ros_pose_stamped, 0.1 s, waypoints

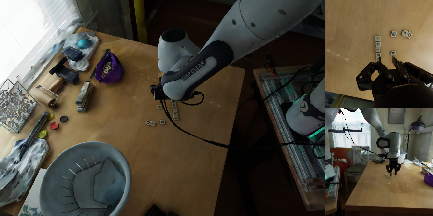R 521 -155 34, 3 1 -100, 100 -1 3, 46. Camera 586 342 821, -4 -50 -86, -100 10 0
pose: {position: {x: 0.5211, y: -0.1549, z: 0.0342}, orientation: {x: 0.711, y: 0.703, z: 0.016, w: 0.008}}
gripper: {position: 0.0458}

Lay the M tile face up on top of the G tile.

pose: {position: {x: 0.5547, y: -0.1401, z: 0.0202}, orientation: {x: 0.726, y: 0.688, z: 0.000, w: 0.001}}
gripper: {position: 0.0457}
